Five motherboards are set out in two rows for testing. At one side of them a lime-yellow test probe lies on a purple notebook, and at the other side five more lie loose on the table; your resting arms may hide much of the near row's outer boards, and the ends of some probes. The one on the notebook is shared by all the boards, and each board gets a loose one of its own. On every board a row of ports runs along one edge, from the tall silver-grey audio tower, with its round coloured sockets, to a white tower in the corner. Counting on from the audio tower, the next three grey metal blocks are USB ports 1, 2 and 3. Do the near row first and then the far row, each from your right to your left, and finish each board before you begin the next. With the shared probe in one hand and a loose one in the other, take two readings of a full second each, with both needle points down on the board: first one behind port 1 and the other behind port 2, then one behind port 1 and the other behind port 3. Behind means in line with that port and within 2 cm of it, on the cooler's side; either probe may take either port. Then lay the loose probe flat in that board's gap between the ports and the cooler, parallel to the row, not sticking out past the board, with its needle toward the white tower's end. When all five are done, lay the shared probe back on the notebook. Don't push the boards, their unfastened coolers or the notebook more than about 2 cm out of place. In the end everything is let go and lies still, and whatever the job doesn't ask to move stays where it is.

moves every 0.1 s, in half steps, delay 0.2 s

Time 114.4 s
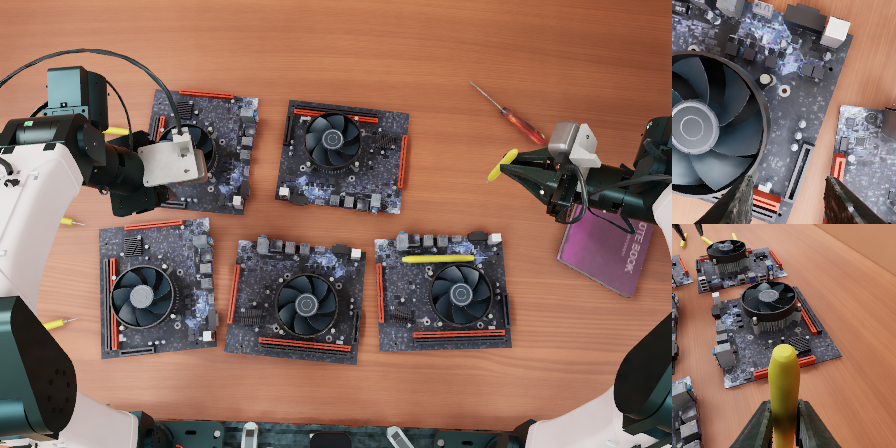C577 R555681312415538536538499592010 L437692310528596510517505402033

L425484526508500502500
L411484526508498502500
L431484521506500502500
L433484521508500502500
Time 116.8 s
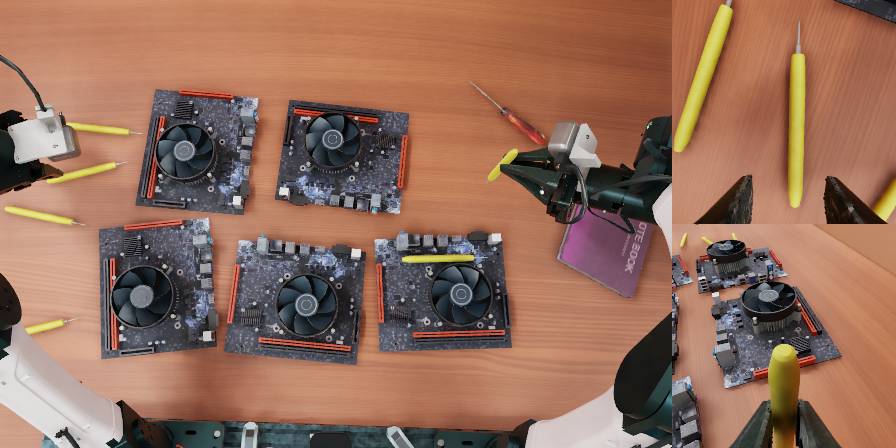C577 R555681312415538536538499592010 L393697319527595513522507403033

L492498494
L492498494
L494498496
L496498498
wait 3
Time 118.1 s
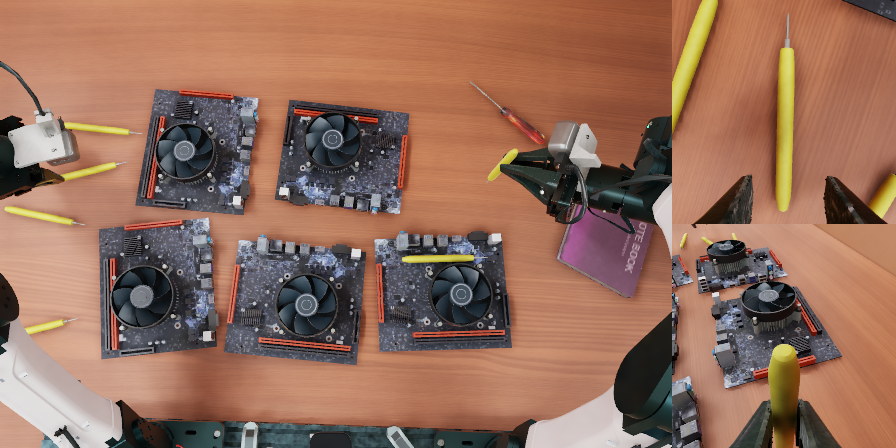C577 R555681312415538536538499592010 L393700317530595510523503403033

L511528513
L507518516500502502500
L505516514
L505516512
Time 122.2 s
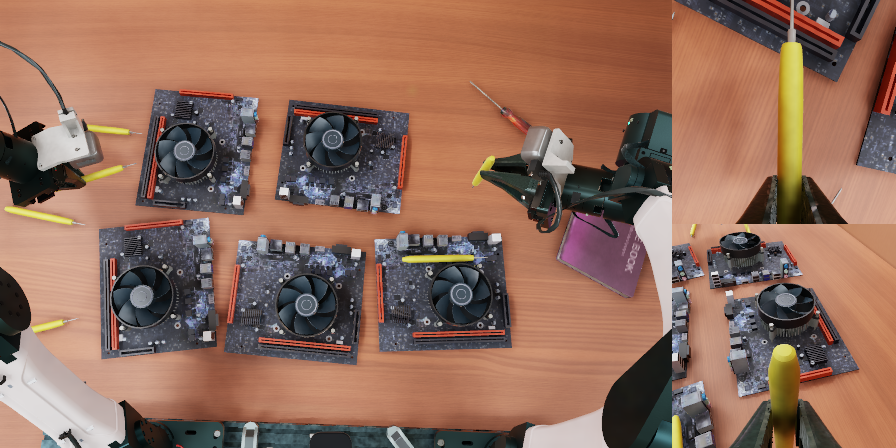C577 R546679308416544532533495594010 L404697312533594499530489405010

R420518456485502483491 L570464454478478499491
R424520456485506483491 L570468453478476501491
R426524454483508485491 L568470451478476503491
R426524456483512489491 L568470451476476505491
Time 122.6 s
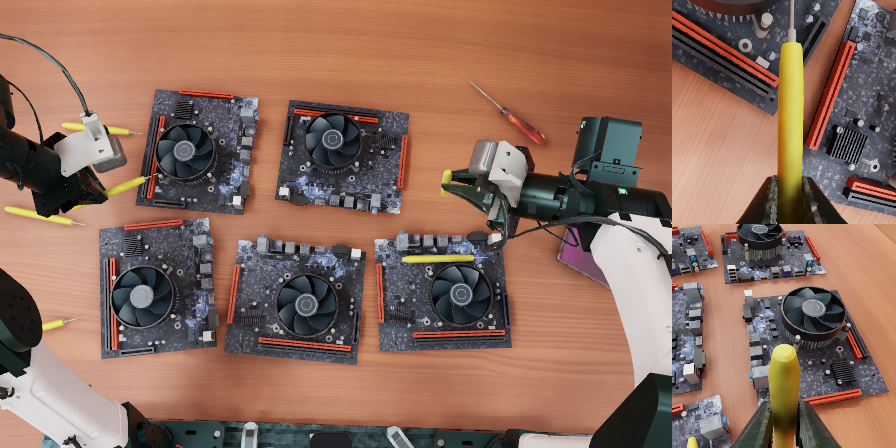C577 R533679304420552529528490595010 L414694305536593489538475411010

R428526458486514491491 L568472449476476505491
R432528459486516493491 L566474451478476505491
R432528459488518497491 L566474449476476509491
R432528461490520498491 L569474447475476511491
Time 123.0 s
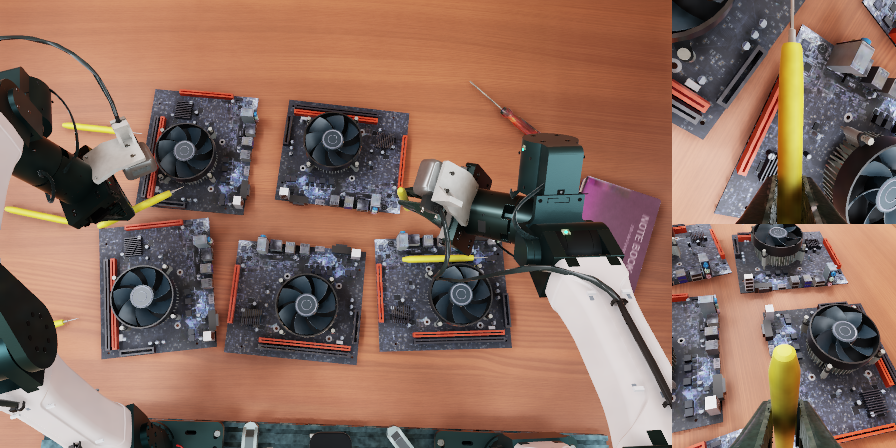C577 R519679298422555530528487595010 L425692298535591480547464420010

R442528463488520501491 L564476451477478511491
R444532467486520503491 L564476449477476513491
R442534469488522507491 L565476445477474515491
R450536470488520507491 L560476449479476515491
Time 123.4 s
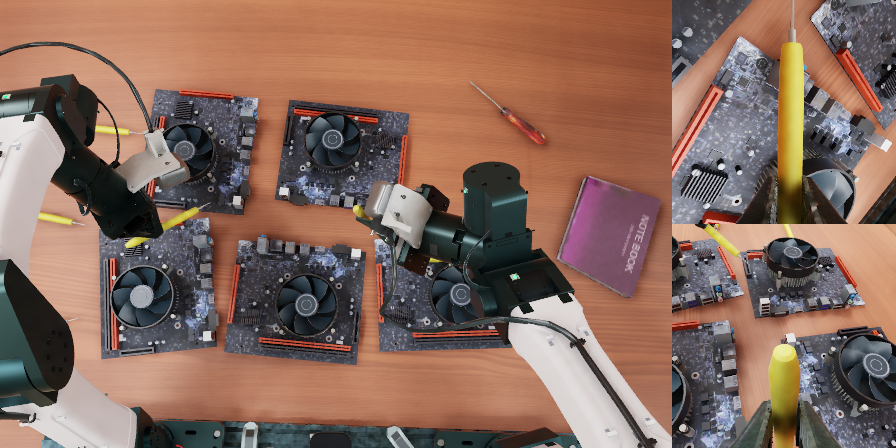C577 R506679293423553534531485594010 L436690291533589469556455431010

R454536470486520509491 L562476449479476517491
R453532474489520511491 L563478447477474519491
R461532476489518511491 L558478451481478517491
R455532482487518515491 L562482455481476519491
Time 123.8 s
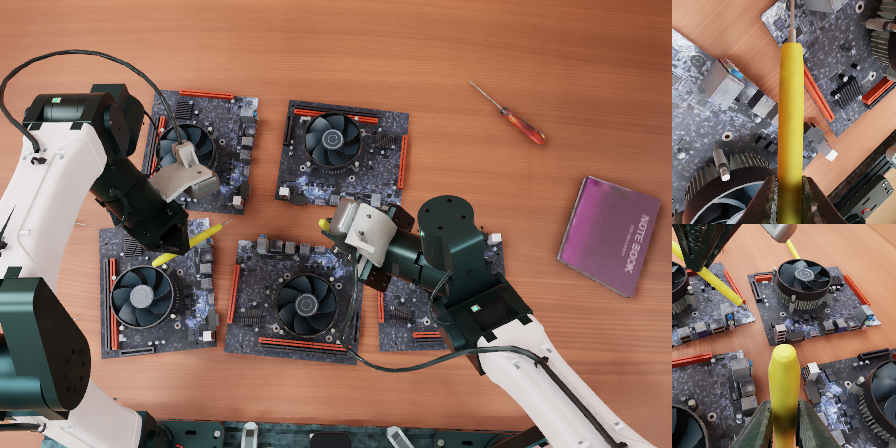C577 R494680289420547539536486592010 L446688284529587460566452443010

R453530490489518517491 L564486461481474519491
R466534492487516511491 L554488467485478515491
R482554493484516505491 L545500470487480513491
R490564495486514505491 L537510472489482511491
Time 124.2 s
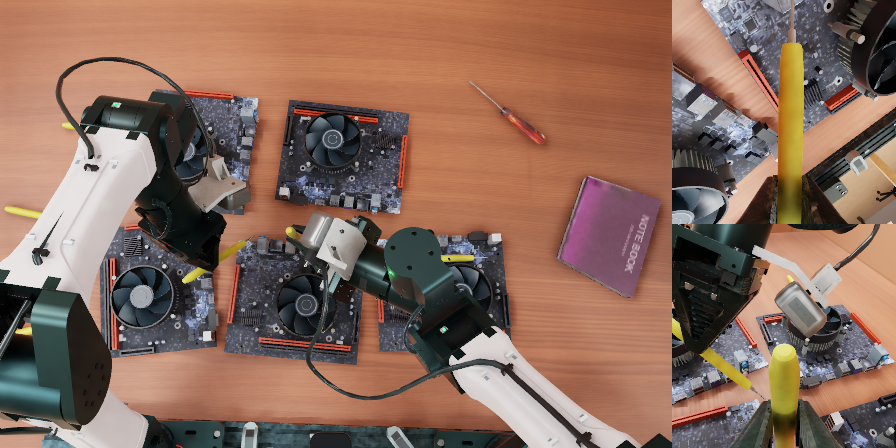C577 R483677287416535542540488591010 L456687279523585453576454453010

R492572492486512503491 L533516472488486509491
R500576490484510497491 L525522477490490504491
R506566492488508495491 L515526481492492502491
R508556494490508495491 L509526484494494500491
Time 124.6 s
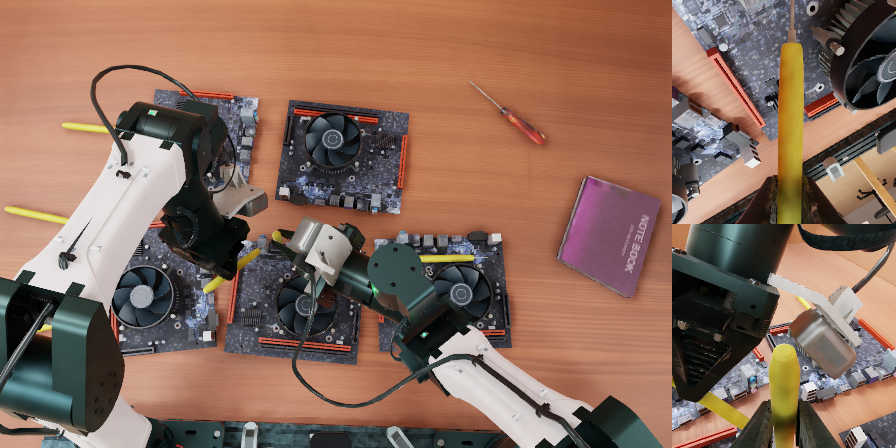C577 R478681286415530544544492590010 L461688276521585451582458461010

R508554494492508494491 L507524484494496500491
R508554494492506492491 L509520486
R510556494492506492491 L507522486
R510554494492506492491 L507522486
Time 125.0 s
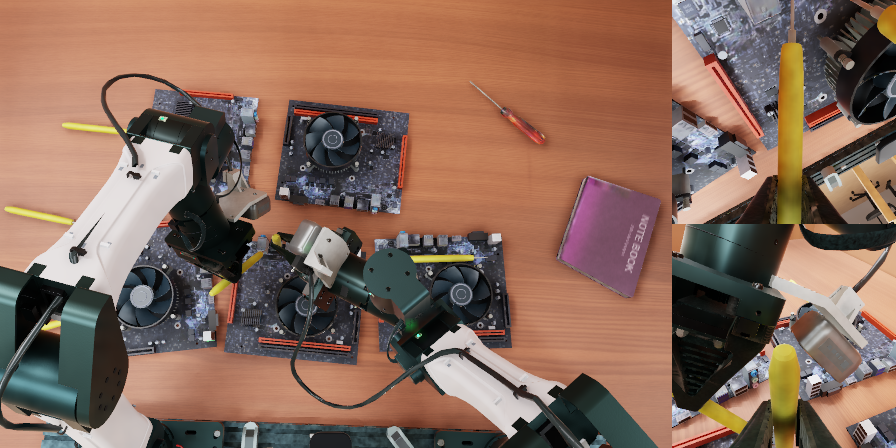C577 R478684286416529545545493589010 L462691276520585451584459464010

R510548494492506492491 L505516486
R510542492492506492491 L505510486
R510534492492504494491 L507506486
R510534492492504494491 L505506486
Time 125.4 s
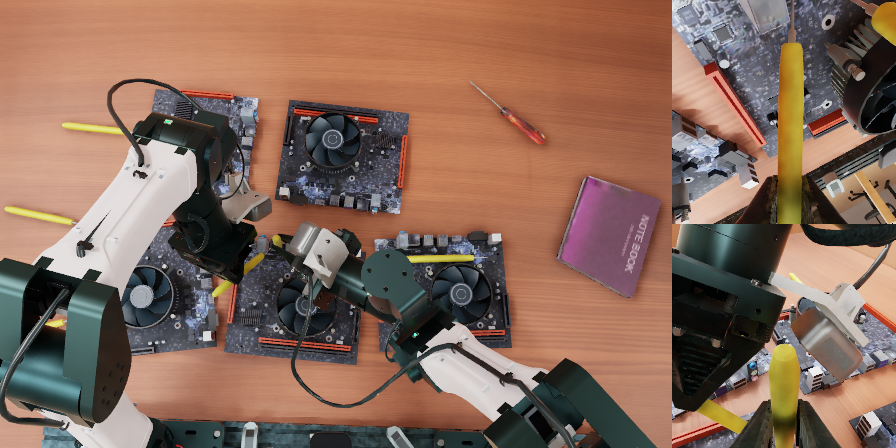C577 R478687286416530545545494589010 L462693276520584450584459464010

R510534492494504494491 L505506486
R512534493494504492491 L505502490
R510528494494504494491 L506500496
R504516498496504496491 L504498498
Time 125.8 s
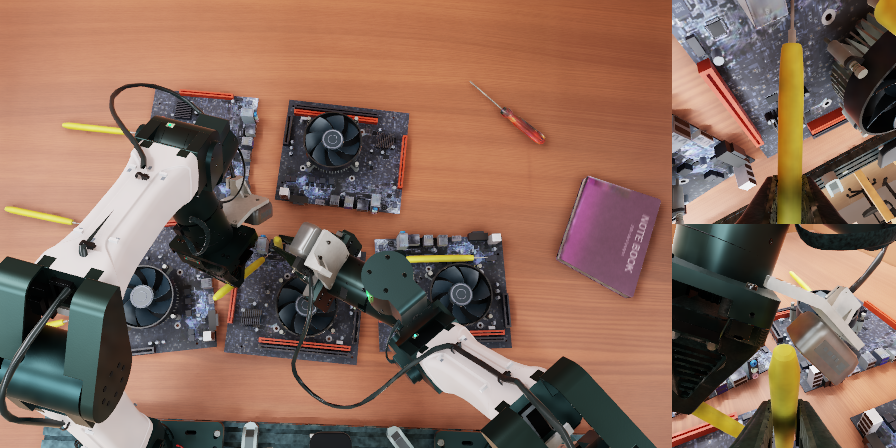C577 R478689286416531545546494589010 L462694274521584449584458465010

R502510498
R502506500
hold
hold
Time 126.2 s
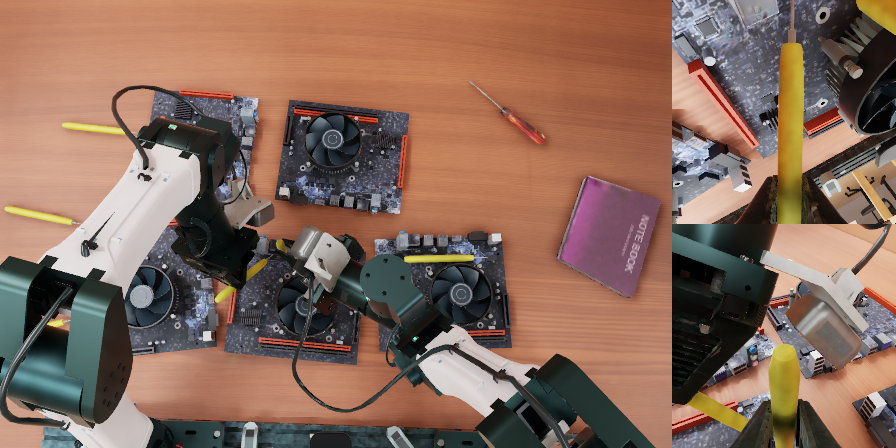C577 R479691285418533546547495588010 L463695274521583449583457465010

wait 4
R500506500 L500504500498500500491
R500514498498500498491 L498508498496502502491
R502512498 L498508498
R500508500498500498491 L498514496494502502491
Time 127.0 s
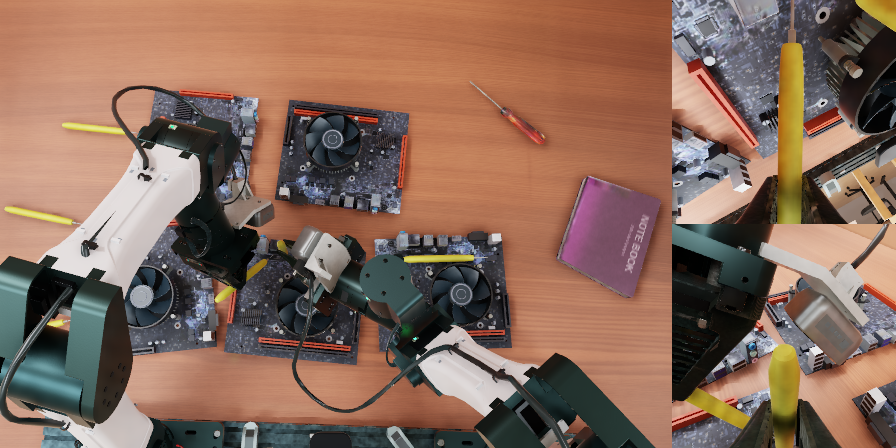C577 R479692285418535546547496588010 L463695274521583449583457465010

R500508500 L498518494492500502491
R500514500498500498491 L498522494490500502491
R500512500 L498522492490502502491
R498506502498500498491 L498520494490502502491
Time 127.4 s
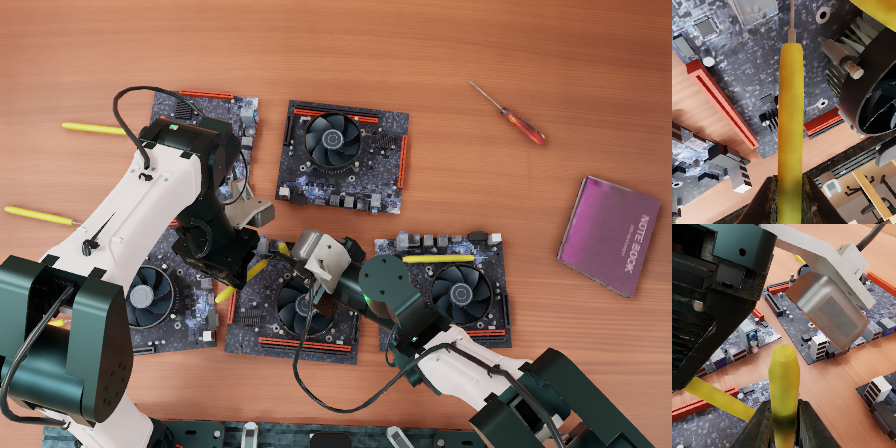C577 R480695284419537545547497588010 L463695274521583448583457465010

R500508500 L498518494490500502491
R498508502 L498516496492500502491
R500508502 L498512496494500502491
R500508502 L498510498
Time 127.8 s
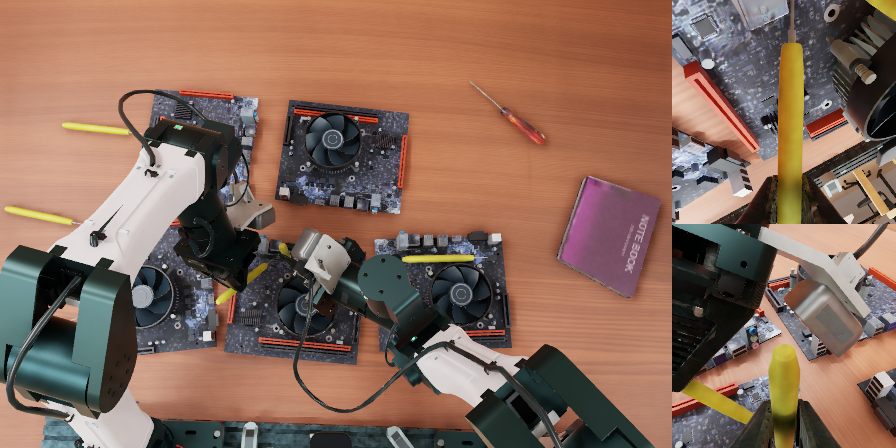C577 R480696284419537545547497588010 L463697273520581446584457467010

R498508502 L498510498
R498508500 L498510498
R500508500 L498508498
R500506502 L498504498
